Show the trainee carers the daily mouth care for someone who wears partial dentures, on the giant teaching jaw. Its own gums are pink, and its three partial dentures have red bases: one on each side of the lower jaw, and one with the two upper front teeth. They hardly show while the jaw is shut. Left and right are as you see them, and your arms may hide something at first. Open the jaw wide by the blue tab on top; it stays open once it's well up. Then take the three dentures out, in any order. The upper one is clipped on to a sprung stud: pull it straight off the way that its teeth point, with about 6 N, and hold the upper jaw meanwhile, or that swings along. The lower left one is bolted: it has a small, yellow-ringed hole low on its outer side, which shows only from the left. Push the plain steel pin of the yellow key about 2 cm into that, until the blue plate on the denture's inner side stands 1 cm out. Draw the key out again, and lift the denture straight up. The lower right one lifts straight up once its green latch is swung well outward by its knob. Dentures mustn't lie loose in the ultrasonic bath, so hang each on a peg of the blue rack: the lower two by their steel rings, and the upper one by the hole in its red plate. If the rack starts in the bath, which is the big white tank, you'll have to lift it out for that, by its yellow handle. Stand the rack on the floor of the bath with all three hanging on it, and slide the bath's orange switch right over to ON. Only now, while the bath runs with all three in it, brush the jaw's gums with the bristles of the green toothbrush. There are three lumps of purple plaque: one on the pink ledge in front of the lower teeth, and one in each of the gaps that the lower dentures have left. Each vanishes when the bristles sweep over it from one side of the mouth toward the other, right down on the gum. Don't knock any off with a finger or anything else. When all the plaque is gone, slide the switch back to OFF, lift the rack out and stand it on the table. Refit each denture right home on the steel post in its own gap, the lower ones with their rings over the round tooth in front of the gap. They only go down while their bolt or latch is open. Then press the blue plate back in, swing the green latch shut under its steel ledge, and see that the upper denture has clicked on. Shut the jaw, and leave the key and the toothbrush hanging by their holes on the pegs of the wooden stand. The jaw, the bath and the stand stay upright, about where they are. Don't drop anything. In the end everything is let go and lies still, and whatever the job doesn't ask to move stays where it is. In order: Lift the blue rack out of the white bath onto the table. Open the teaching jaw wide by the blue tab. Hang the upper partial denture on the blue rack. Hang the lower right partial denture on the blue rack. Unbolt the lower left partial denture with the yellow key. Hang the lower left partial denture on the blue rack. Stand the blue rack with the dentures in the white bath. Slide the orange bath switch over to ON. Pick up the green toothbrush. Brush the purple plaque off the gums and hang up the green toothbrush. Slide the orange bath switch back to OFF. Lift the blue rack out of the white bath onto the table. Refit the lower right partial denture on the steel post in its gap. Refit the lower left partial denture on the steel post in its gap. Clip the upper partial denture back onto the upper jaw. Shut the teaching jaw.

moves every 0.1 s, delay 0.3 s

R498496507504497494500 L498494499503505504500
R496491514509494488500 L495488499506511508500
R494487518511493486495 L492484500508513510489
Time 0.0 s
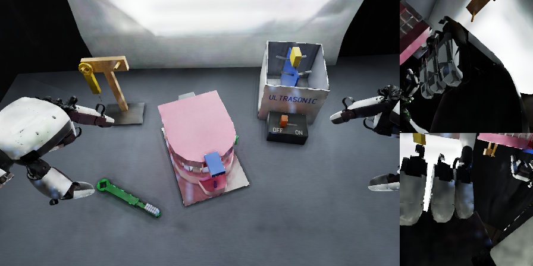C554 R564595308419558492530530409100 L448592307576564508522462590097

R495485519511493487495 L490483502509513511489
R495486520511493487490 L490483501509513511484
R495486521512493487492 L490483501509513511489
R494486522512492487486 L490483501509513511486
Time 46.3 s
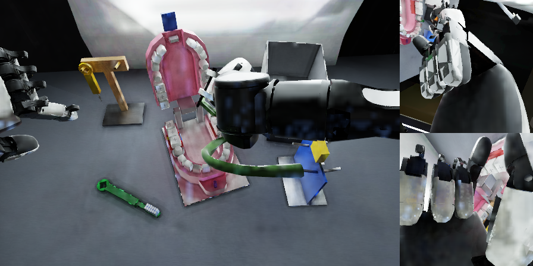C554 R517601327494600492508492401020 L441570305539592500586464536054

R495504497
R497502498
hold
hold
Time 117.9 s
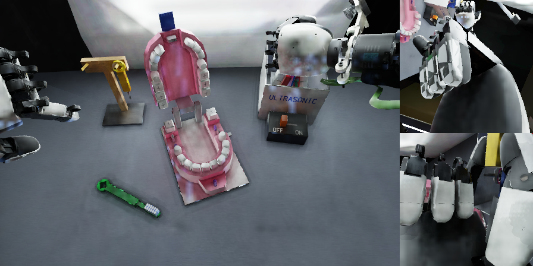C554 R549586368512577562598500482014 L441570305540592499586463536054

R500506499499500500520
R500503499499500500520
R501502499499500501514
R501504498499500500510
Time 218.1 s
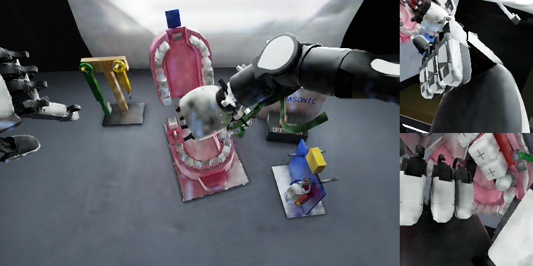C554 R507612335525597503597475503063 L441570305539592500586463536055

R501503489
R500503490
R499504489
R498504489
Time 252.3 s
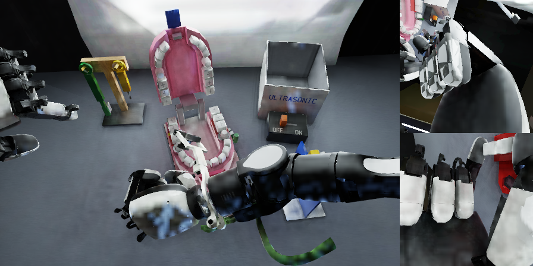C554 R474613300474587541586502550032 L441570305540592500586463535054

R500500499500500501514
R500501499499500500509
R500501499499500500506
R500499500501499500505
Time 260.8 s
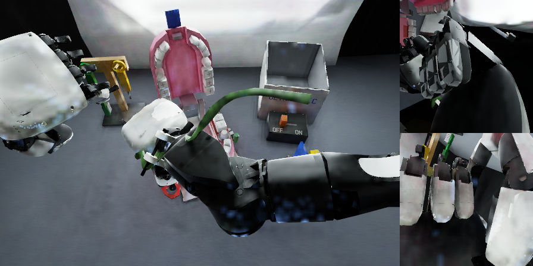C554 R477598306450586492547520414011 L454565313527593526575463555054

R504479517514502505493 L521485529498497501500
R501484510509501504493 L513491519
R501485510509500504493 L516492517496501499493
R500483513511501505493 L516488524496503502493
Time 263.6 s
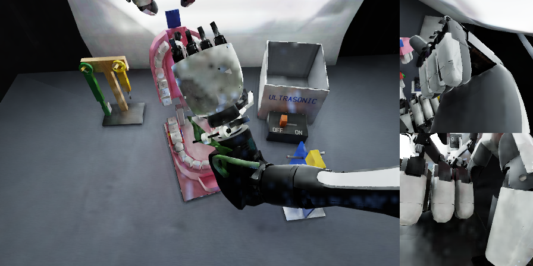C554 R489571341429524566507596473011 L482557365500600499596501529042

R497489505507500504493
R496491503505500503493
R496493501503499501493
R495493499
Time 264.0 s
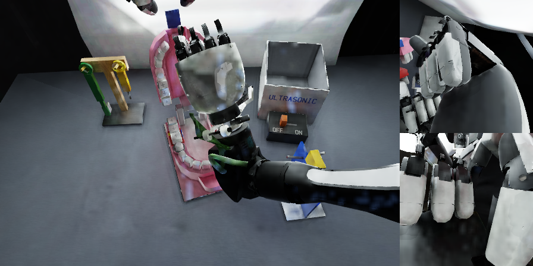C554 R490569344429515569503598482011 L482557365500600499596501530042

R496493499
R496493500
R496493500
R497494500
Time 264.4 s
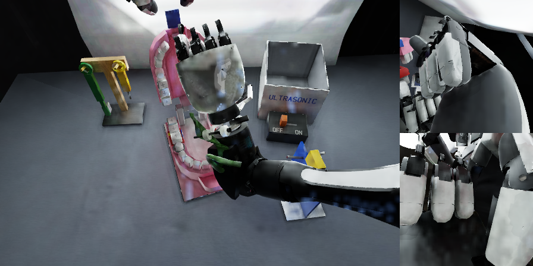C554 R490569344429514569503599483011 L482557365500600499596501529042

R498495500
R499497500
hold
hold
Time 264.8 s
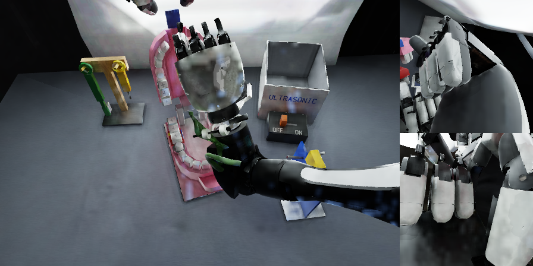C554 R490568344429513569503599484011 L482557365500600499596501530042

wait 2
L501506500
L502510500501501500500
L502512499
L501510498
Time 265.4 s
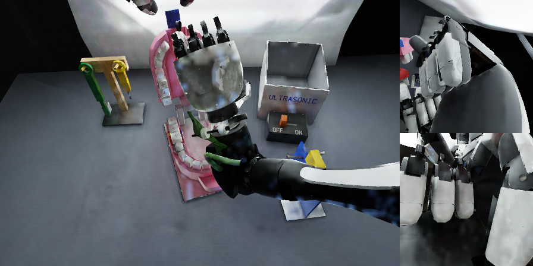C554 R489567344428513568503599484011 L482557365500600500596500529042

L500508500
L500509500
L500509499
L500508499
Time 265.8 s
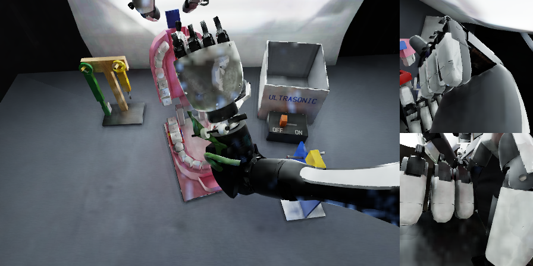C554 R489567344428513568503599484011 L483560365500600500596500528042

L500505500500500500460
L500502500500500500460
L500501500500500500477
L500501500500500500479
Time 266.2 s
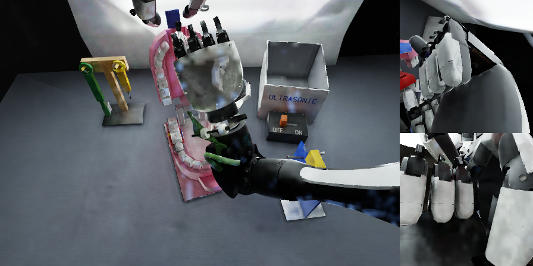C554 R489567344428513568503599484011 L483563365500600500596500528026

L500501500500500500479
L500501499500500500479
hold
hold
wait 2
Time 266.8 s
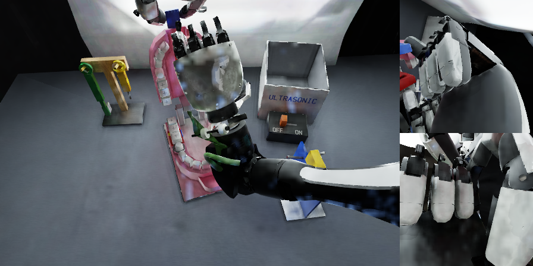C554 R489567344428513568503599484011 L483563365500600500596500528025

R499500502501498499493
R498500503503496498493
R499501508503498498493
R500503512
R499503513
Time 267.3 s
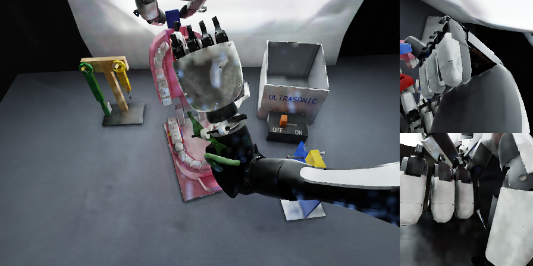C554 R488567344425512566504599486011 L483563365500600501596500528025

R496503511
R497502509
R498502507
R498501504
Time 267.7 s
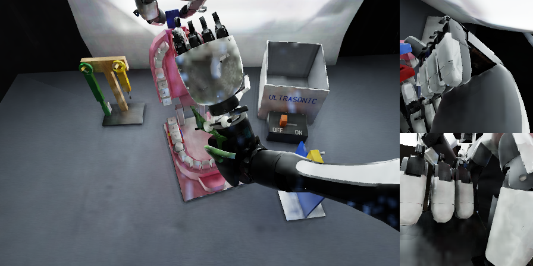C554 R488568348426512566505599487011 L483563365500600501596500528025

R497501503
R498501503
R501502503
R501501503
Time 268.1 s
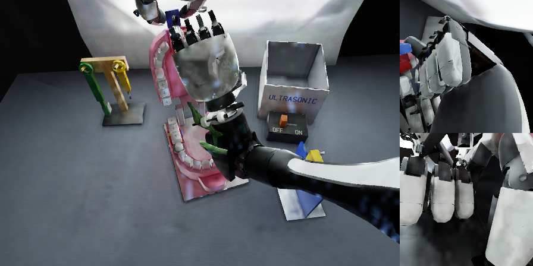C554 R487568350426512566505599487011 L483563365500600501596500528025

R499500504
R498500504
R499501504
R500501503
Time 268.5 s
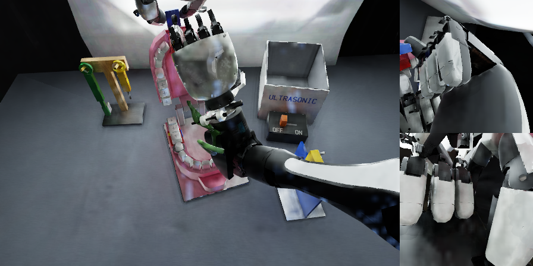C554 R487568351426512566505599487011 L483563365500600501596500528025

hold
hold
hold
hold
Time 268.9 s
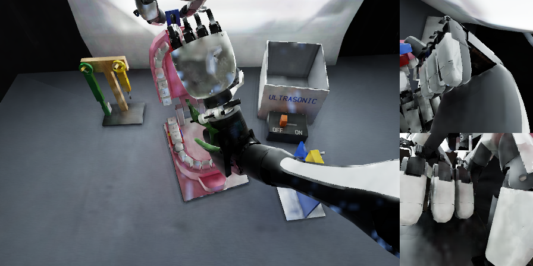C554 R486569352426512566505599487011 L483563365500600501596500528025

R500500503
R499501505
R498501506
R498501507
R498501505
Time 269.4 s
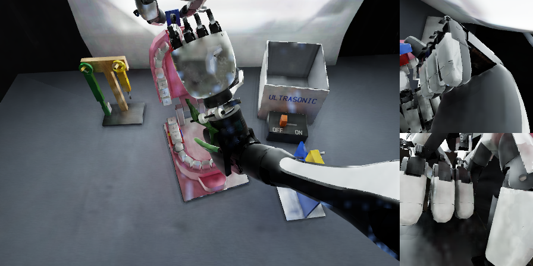C554 R486569353426512566505599488011 L483563365500600501596500528025

R498501503
R498501503
R499501504
R499501503
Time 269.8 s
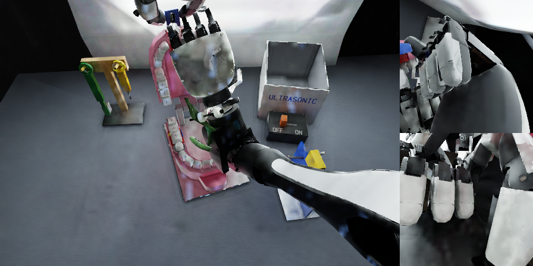C554 R486569354425510566504599489011 L483563365500600501596499529025

R500501504
R499501504
R498501503
R499501504
R499501504
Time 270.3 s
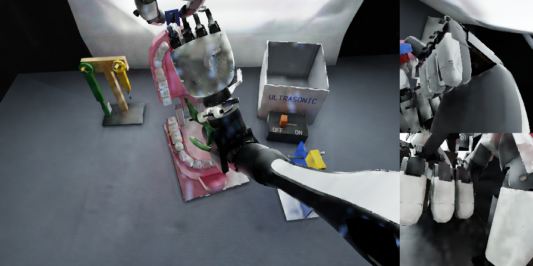C554 R486569354425510566504599489011 L483563365500600501596499529025

R500501504
R500501504
R500501503
R500501502
R499501501
R500501501498500499519
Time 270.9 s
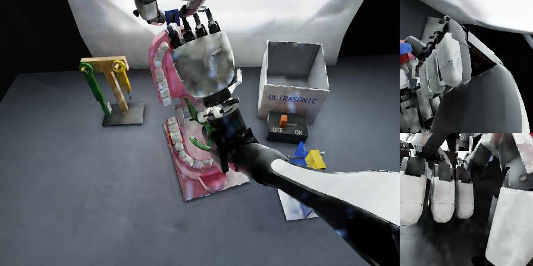C554 R486569354425510566504599489011 L483563365500600501596499529025

R500501501499500500519
R500501501499500500512
R501500499501500500509
R502501499501500500507
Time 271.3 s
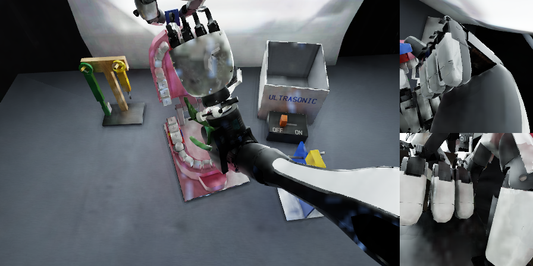C554 R485569355426513566505599486015 L483563365500600501596500529025

R500501498500500500506
R502501499500501500505
R500501499500500500505
R501500500500500500505
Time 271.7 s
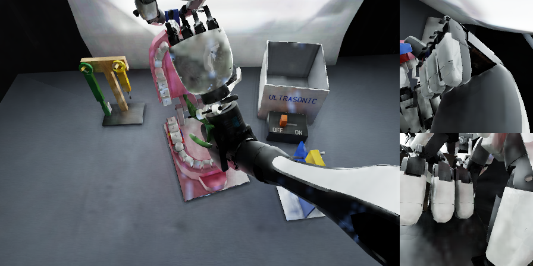C554 R485568354426512566505599488019 L483563365500600501596500529025

hold
hold
hold
hold
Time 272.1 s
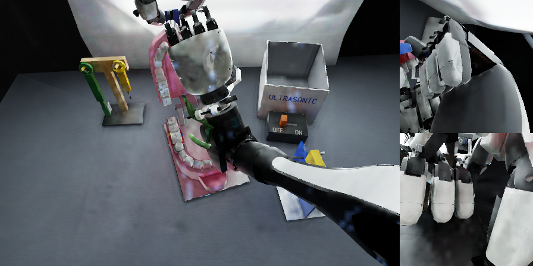C554 R485569354426512566505599487020 L483563365500600501596500529025

R511499490
R521497480
R530495478495503496500
R536492481492508491500
R535487480490507488506
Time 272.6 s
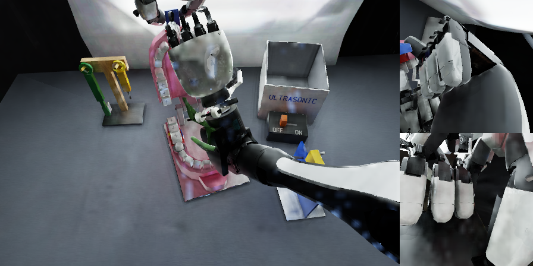C554 R487569350426513566505599487020 L483563365500600501596500529025

R534485478490505487506
R525488486494503492505
R526487487495501492509
R529488484494501489509
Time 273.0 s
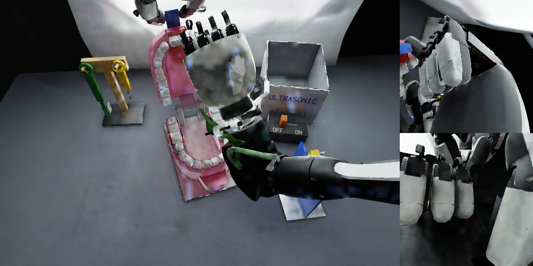C554 R498567341438532572519595475021 L483563365500600501596500529025

R525486484495500490508
R531486487496499490513
R535487487496497489512
R538487487496498489510
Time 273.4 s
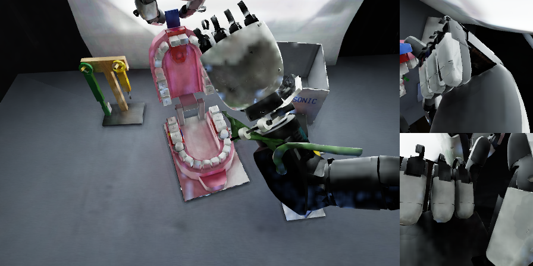C554 R507563335443544569531590468025 L483563365500600501596500529025

R541489490496498490515
R542491491496497491513
R544493492497497490510
R546495492497498490515
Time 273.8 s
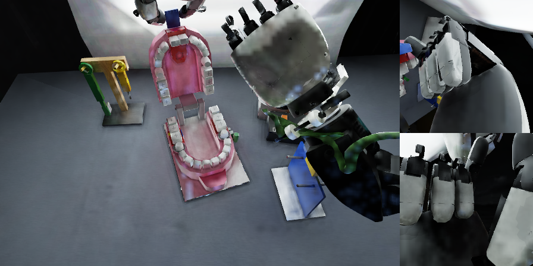C554 R518560329446556563544583464034 L483563365500600501596500529025

R546496491497498491514
R544497490498498492511
R543499489499497491513
R541500487500496491511
